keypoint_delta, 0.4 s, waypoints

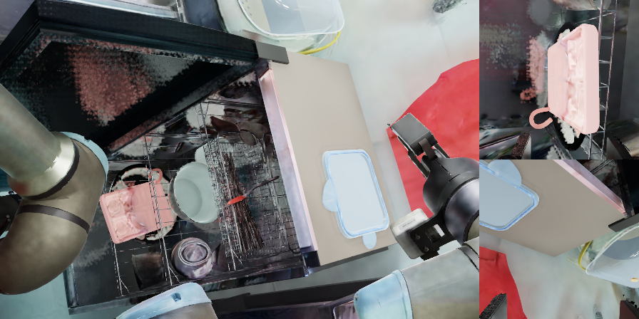R 577 282 272, 41 55 72, -86 -2 51, 88. L 496 1124 381, 89 28 37, -26 96 -11, 63. Camera 1222, 62 68 39, 74 -67 0

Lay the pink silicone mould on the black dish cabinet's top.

L516518499504487509495494507
